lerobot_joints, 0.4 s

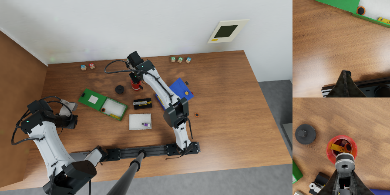R joints 29 126 124 -63 0 0, 460 7 192, 36 20 -91, 48 -88 0, 16. L joints 37 73 71 -79 9 48, 200 362 214, 20 -4 -98, -20 -98 0, 0. Camera 55 -27 896, 34 -2 -94, -8 -100 -1
{"right_j1.pos": 29.1, "right_j2.pos": 126.2, "right_j3.pos": 123.6, "right_j4.pos": -62.9, "right_j5.pos": 0.0, "right_j6.pos": 0.3, "right_grip.pos": 15, "left_j1.pos": 36.5, "left_j2.pos": 73.1, "left_j3.pos": 71.0, "left_j4.pos": -78.9, "left_j5.pos": 9.3, "left_j6.pos": 47.6, "left_grip.pos": 0}

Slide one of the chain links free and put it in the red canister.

{"right_j1.pos": 29.6, "right_j2.pos": 135.1, "right_j3.pos": 128.0, "right_j4.pos": -62.6, "right_j5.pos": 0.2, "right_j6.pos": 0.2, "right_grip.pos": 9, "left_j1.pos": 36.5, "left_j2.pos": 73.1, "left_j3.pos": 71.0, "left_j4.pos": -78.9, "left_j5.pos": 9.3, "left_j6.pos": 47.6, "left_grip.pos": 0}
